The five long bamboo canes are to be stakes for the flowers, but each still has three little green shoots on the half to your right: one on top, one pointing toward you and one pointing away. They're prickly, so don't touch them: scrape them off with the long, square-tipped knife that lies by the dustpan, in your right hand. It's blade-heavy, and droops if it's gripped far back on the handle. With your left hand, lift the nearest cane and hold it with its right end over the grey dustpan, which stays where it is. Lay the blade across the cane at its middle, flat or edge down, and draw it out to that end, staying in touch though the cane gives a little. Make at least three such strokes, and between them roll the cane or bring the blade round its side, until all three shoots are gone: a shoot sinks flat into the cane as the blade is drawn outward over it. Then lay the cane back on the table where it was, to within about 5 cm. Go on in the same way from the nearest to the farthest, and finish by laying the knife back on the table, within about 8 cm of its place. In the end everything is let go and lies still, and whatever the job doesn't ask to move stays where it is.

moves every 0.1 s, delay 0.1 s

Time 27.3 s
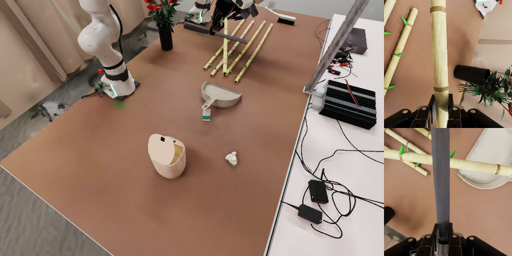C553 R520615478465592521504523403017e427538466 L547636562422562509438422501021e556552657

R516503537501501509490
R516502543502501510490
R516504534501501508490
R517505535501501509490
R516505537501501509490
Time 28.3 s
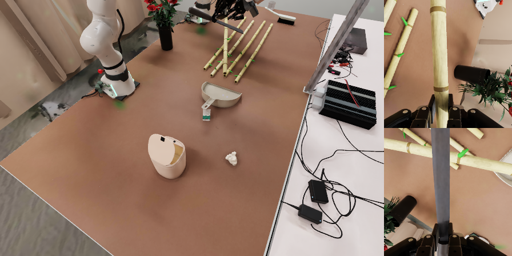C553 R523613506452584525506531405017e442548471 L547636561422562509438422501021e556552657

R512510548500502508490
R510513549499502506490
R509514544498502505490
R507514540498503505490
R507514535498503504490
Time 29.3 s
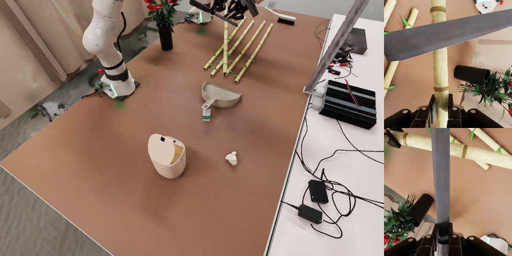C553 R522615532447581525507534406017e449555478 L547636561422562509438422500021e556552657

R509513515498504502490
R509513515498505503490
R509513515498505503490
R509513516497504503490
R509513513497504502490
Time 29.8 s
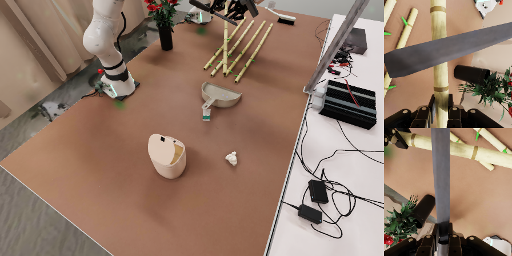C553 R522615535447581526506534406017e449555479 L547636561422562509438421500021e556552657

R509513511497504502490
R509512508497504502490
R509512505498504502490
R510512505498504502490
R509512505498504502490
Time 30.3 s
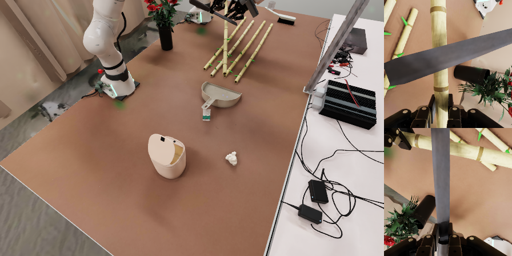C553 R522616537447581526506534406017e450556479 L547636561422562509438421500021e556552657

R508511504498503502490
R507508504498502502490
R504504502
hold
R499497497
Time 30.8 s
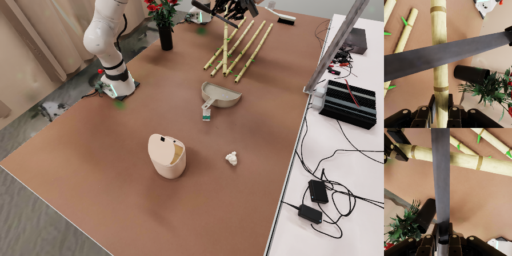C553 R525620539446580527501533405017e453559480 L547636561422562509438421500021e556552657

R497496496
R497497496
R498500497
R498501497
R498501497
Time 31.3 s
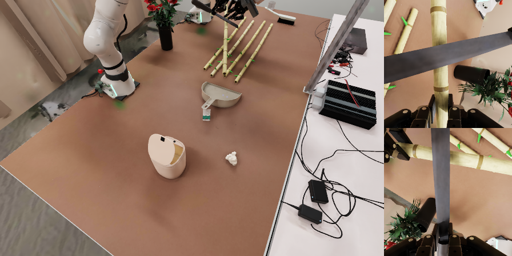C553 R525618538446580526502532405017e454560480 L547636561422562509438421500021e556552657

R498501498
R498501499
R498500499
R498500499
R498500499
R498500499
R496502497499499501490
R494503495498497502490
R492505486497496503490
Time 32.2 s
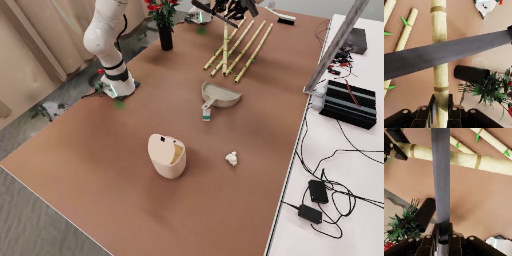C553 R524619537445580524502531405017e453560480 L547636561422562509438421500021e556552657

R492507480497496502490
R493509469497495501490
R493510459497495500490
R492508459498496500490
R490506455498496500490
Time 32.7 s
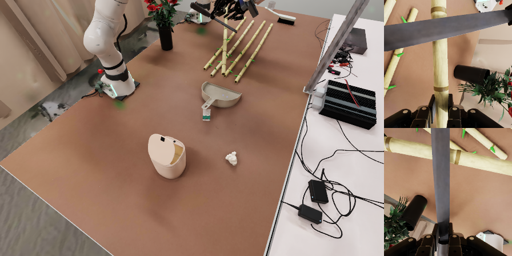C553 R523621527444581517506525403017e452558479 L546636561422562509438421500020e556552657

R488506453498496500490
R489506458498496499490
R489507457498496499490
R489508456498495498490
R491508461498496498490
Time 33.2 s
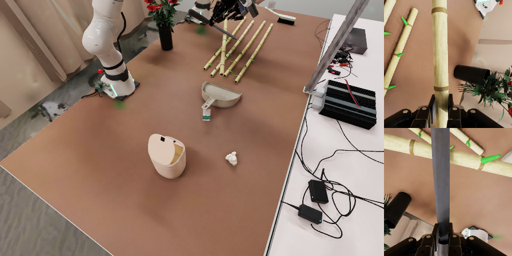C553 R520623513443581511509520402017e449554475 L546636561422562509438421500020e556552657

R490509460498496498490
R490510457499496498490
R491509461499496499490
R490510459500497499490
R490510457
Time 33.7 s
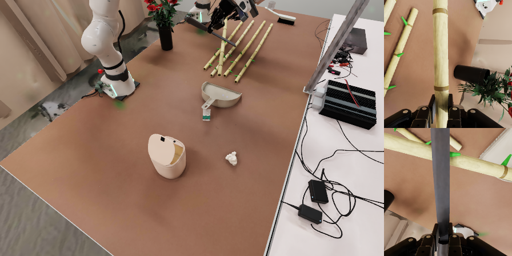C553 R517625498444582506513516402017e444550472 L547636561422562509438421500020e556552657

R491510461500497499490
R490510459
R490510458
R491509463502498498490
R490509460502498498490
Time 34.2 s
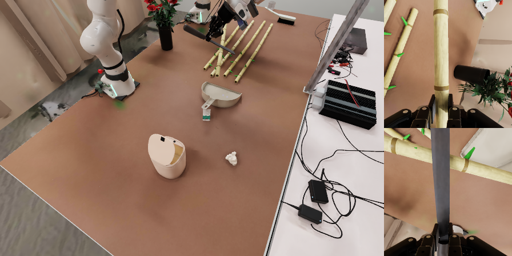C553 R514628481443582504513514402017e441547468 L547636561422562509438421500020e556552657

R490510458502498498490
R491509462
R490510460
R490510459
R491510463
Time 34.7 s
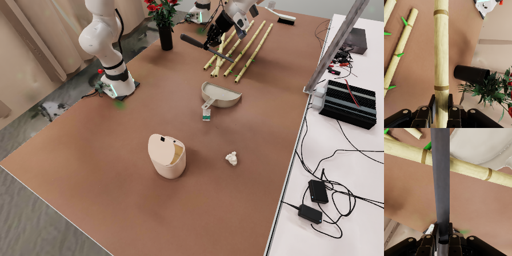C553 R511632466444582504513514402017e438545465 L547636561422562509438421500020e556552657

R490510461
R489511460
R490510464
R489511462
R489512460
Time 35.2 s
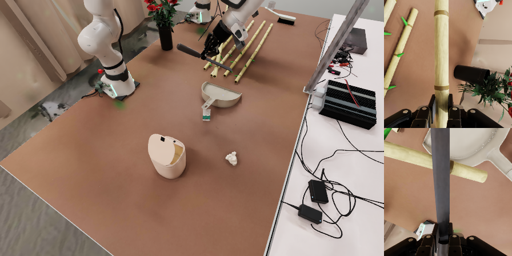C553 R508635451444582505513515402017e436544461 L547636561422562509438421500020e556552657

R490511464
R489512462
R489513460
R490511464
R490511461
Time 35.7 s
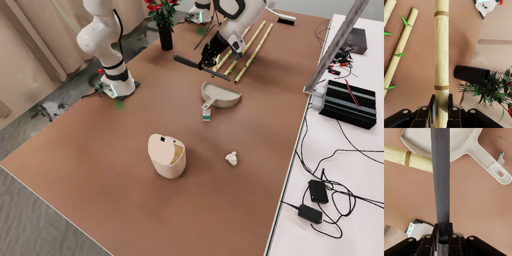C553 R504639437444583505513515402017e435544458 L547636561422562509438421500020e556552657

R490511459
R491512458
R502503466502499499490 L500500501498500494490
R515495476 L500501501497501488490
R529486493502499498490 L500502501496501482490
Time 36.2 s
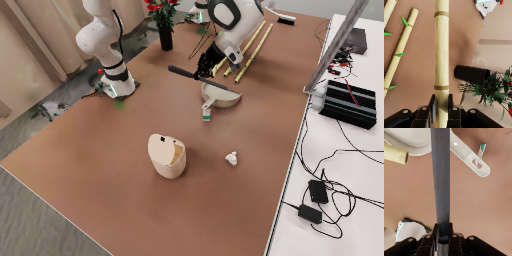C553 R500641423445583506512515402017e435544455 L547636561424564509436423501020e554551658

R540479506503499498490 L498503502495501478490
R539481511503499499490 L497503503496501480490
R540481519504500499490 L496504504496501480490
R541483525504502499490 L498505504496500479490
R537487524504502500490 L500506503497499482490
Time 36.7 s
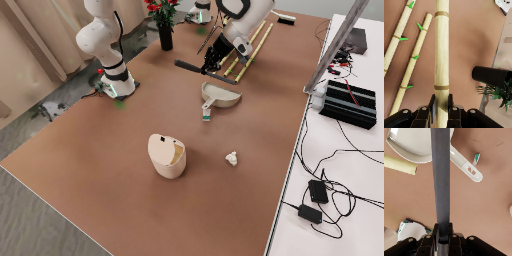C553 R510632426447584505514515402017e438547455 L547636561441581506420441508020e547544662

R535488531504503500490 L500506503497499481490
R534490536504503500490 L500505503497499480490
R529493534504503499490 L500505502497498482490
R525495539504503499490 L499503502496498481490
R521496544504503499490 L500503502496499480490
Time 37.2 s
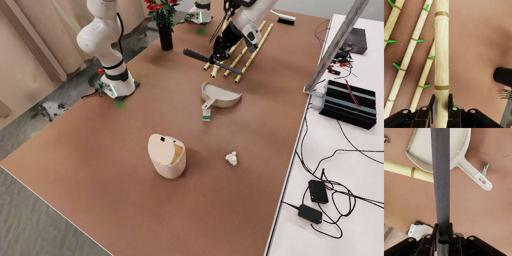C553 R518627437448585507512516402017e443550456 L547637561460592503409460512020e539539667

R517498540504503500490 L501502502496499482490
R515498543504503500490 L500502502496499481490
R514498546504503500490 L501502502495498480490
R513499541504502500490 L501501502495498482490
R512498544504502499490 L500501502495498481490
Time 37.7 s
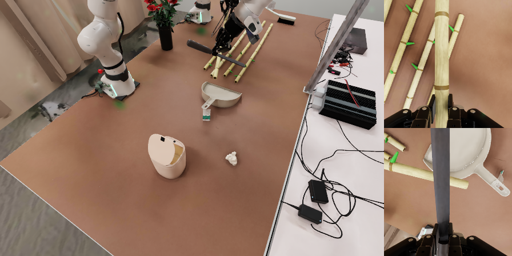C553 R521626452448585509511517402017e444550460 L548639561482598499403483515020e532535672

R512497547504503499490 L500500502495499480490
R511497542504503499490 L500500501495499483490
R512497544503503499490 L499499501494499482490
R512496546503503498490 L501499501494499481490
R512496542503503498490 L501499501494499483490
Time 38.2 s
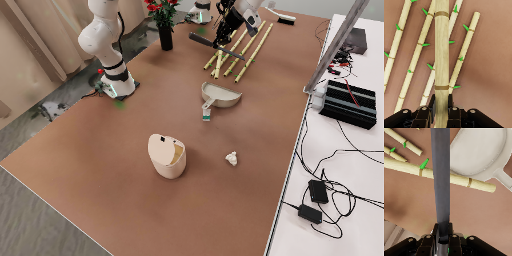C553 R523626466448585510509518402017e444550463 L549639561506600494402507517020e526533676

R513496545504503498490 L499498501494499483490
R513495547504503498490 L499498501493499481490
R513496542504503498490 L499498501494499484490
R513496544504503498490 L497498500493499483490
R514497547504503498490 L498497500493500482490
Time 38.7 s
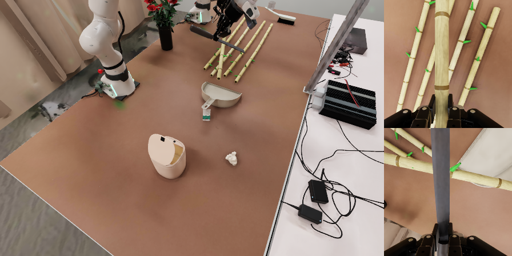C553 R524624480449586511509518402017e445550466 L549640561526596490405527518020e523532679

R514497543504503498490 L498497500493500484490
R515497546504503498490 L497497500493500484490
R516498548504503499490 L498496500493500483490
R515499544504503499490 L498496500493500485490
R517500546505503499490 L496497500493500484490
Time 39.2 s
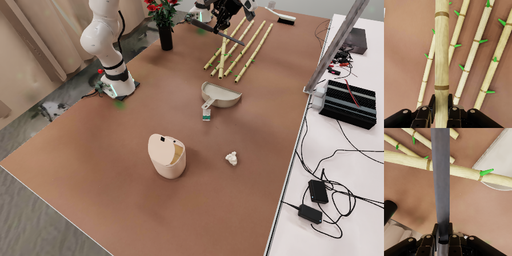C553 R525622496451586512508518402017e445550471 L550640561548586484416551517020e521532680

R517500549505503499490 L497497501493500482490
R517500544505503499490 L497497501494500484490
R516502547505503499490 L496498501495500487490
R516503551505503499490 L497498500496500488490
R515503546504503500490 L498499499496499491490
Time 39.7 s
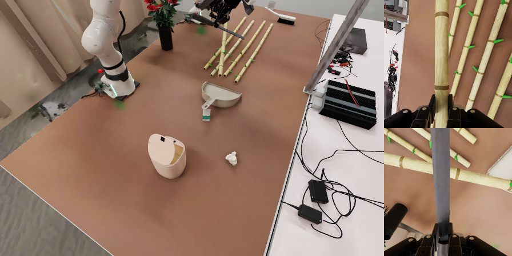C553 R527622510453587514507519402017e447552475 L550639561564574478428568516020e520532680

R513505548504502500490 L497501498497499494490
R512507551504502500490 L496502497497499498490
R511508546505502500490 L497503497
R510508545505502500490 L497503497
R510508541505503501490 L497503497
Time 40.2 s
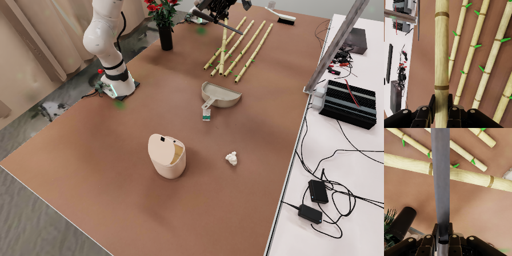C553 R527624525453587513507519402017e449555479 L550638562568570477431571514020e519532679

R510507537505503501490 L497504497
R510506534505503501490 L498503498
R510505528504503501490 L500502498
R510503525504503501490
R510503523504502500490 L502499499
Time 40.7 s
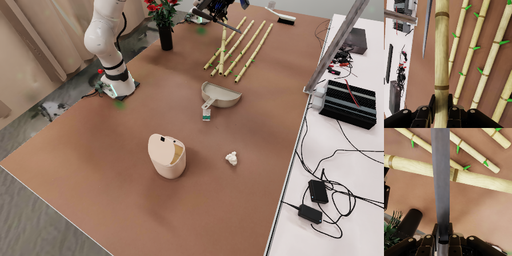C553 R527626533453587513507518402017e451557482 L549640561568570476431571513020e519532679

R510502522505502500490 L501498498
R509503522505502500490 L500498498
R509503521505502501490 L499498498
R509503522504503501490 L499499498
R509503520504503501490
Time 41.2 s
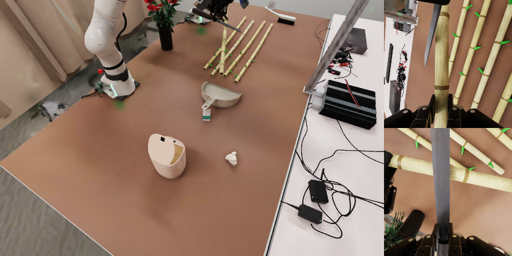C553 R527627537453587513507519402017e451558483 L549639561568570476431571512020e519532679

R509502517504503501490
R509502515505502501490
R509501513505502501490
R509501512505502501490
R509501512505502501490
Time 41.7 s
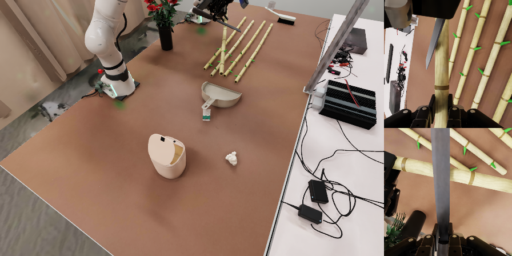C553 R527627539453587514507519402017e452559484 L549639561568570476431571512020e519532679

R508501510504502501490
R506501507
R503499504
R501498501
R499497500
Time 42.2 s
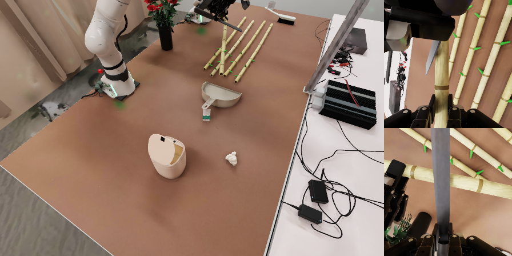C553 R530628542453586518505523403017e454562484 L549639561568570476431571512020e519532678

R497497499
R496498498
R497499498
R497499498
R498499498
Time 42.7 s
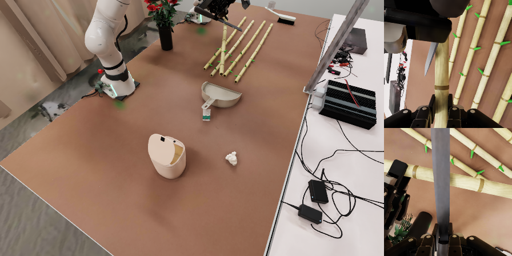C553 R529627542453586518505523403017e454562484 L549639561568570476431571512020e519532678

R498499498
R499499498
R499499499
R494503494498500500490
R490506490496500500490
R488507476495500500490
R487508461495499499490
R491507463496499498490
R491508455496497498490
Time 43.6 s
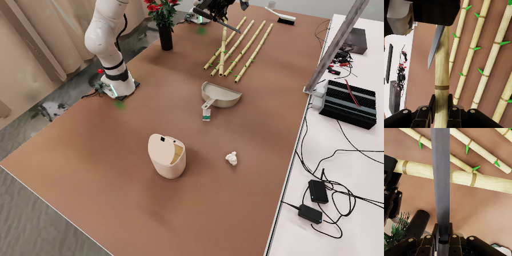C553 R527628536451586516503520402017e452559483 L549640561568570476431571513020e519532678

R491509451496496497490
R492510458496496497490
R491511455496496497490
R490511452495495497490
R492510458496495496490
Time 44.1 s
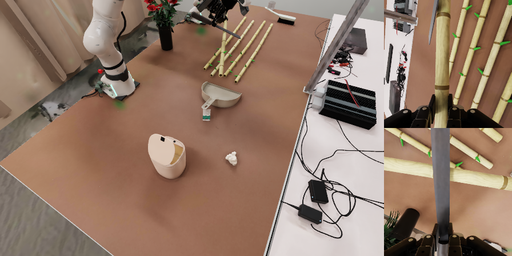C553 R525629523451586514503518402017e448554478 L549640561568570476431571513020e519532678

R491510455496495496490
R490510451496495497490
R491509457496495497490
R490510454496495497490
R490511452496494497490
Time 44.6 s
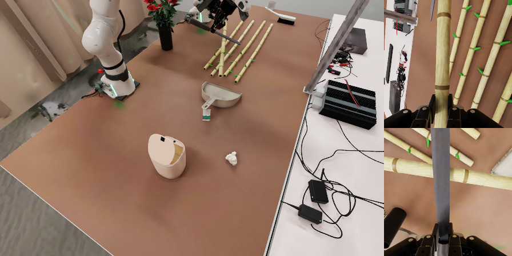C553 R523631509451587511504515401017e444550474 L549640561568570476431571513020e519532678

R491510458496494497490
R490510455497495497490
R489510452497495497490
R490509457497495497490
R489509454497495498490
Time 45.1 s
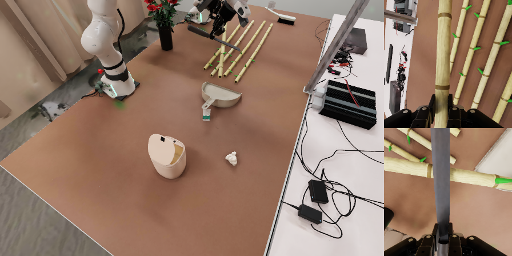C553 R520633495452587509505513401017e441547471 L549640561568570476431571513020e519532678

R489509452498495498490
R490509459498495497490
R490510455498496497490
R489510452498496497490
R489508458498495498490
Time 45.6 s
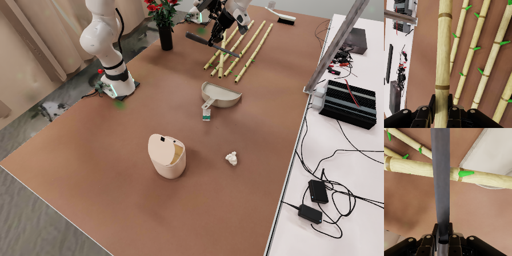C553 R518636481452587509505513401017e438545468 L549640561568570476431571513020e520532678

R488509455498495498490
R488509452498495498490
R489509459498495498490
R488510456498495498490
R487510453498495498490
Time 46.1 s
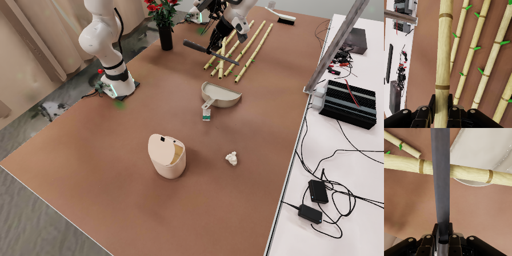C553 R516638468452587510505513401017e436543465 L549640561568570476431571513020e520532678

R488509459497495498490
R487509456498495498490
R487510453498495498490
R488509459498494499490
R487510456498494499490
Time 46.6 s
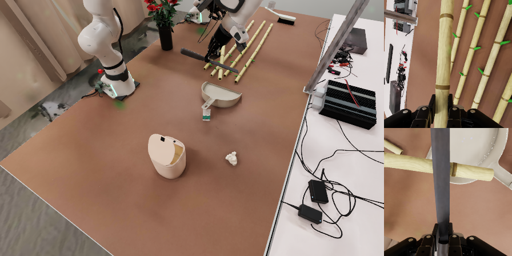C553 R513641454453588509504513401017e435543462 L549639561568570476431571513020e520532678

R486511454498494499490
R488509461498495499490
R487510457498495499490
R487511454498495499490
R488510457497494499490
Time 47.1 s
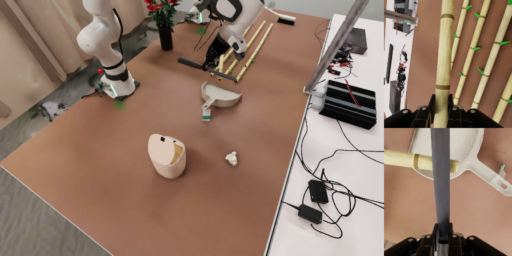C553 R510643442453588510504513401017e434543459 L549639561568570476431571513020e520532678

R488510454498494499490
R489510451498494499490
R491510453498494499490
R510497461499494499490
R529484470500494500490
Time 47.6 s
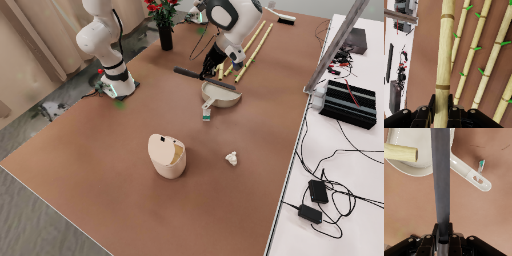C553 R506645426454588509504513401017e434544455 L549639561568570476431571512021e519532678

R539478480500494500490
R542478485500494501490
R531488488500494501490
R520497491500494501490
R511503492500495502490
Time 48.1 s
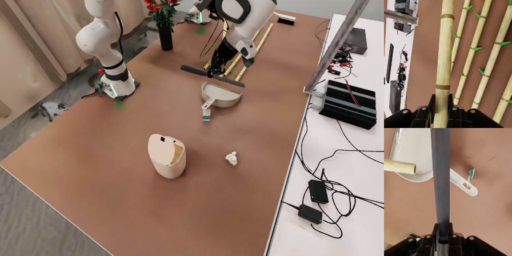C553 R516637423455589510506514401017e439548453 L549639561568570476431571512021e519532678

R506504493499495502490
R504502494499495501490
R504501494499495501490
R503501494499495501490
R502501494499497501490
